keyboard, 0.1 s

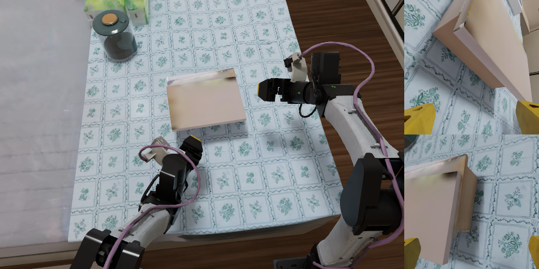R 197 702 497, -51 66 56, 86 43 27, 94. L -63 773 344, 17 43 89, 52 -80 29, 68. Camera 874, -2 89 45, 100 2 0

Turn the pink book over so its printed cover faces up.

R> a1 L> d10 f5 i2 q2 l2 x1
